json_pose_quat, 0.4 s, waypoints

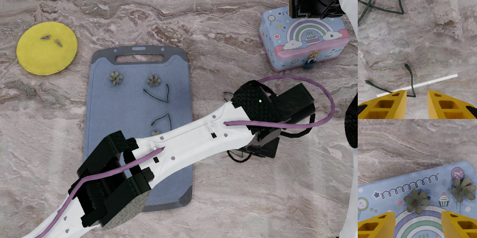R 552 -277 119, 41 1 -91, 5 -100 0, 45. L 267 -139 47, 17 -7 -98, -29 -96 2, 19. Camera -1 -10 871, 36 2 -93, 1 -100 -2
{"right": {"position": [0.552, -0.277, 0.119], "rotation": [0.002, -0.978, -0.023, -0.208], "gripper": 0.045}, "left": {"position": [0.267, -0.139, 0.047], "rotation": [0.022, 0.985, -0.146, 0.091], "gripper": 0.019}}

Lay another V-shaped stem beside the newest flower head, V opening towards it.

{"right": {"rotation": [0.002, -0.978, -0.023, -0.207]}, "left": {"position": [0.269, -0.136, 0.017], "rotation": [0.012, 0.986, -0.142, 0.082]}}
